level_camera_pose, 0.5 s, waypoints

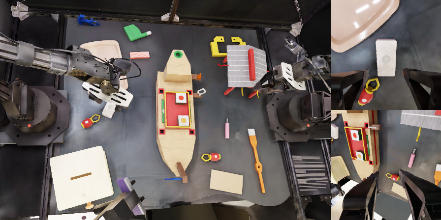R 409 632 302, -53 85 3, 85 53 3, 32. L -52 800 280, 2 100 0, 92 -2 -38, 51. Camera 861, 17 93 32, 98 -18 0
R602658326447585503585553503032 L487700320502600500592498462051

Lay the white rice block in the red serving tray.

R602658326447585503585553503033 L484709316497600500592502461051
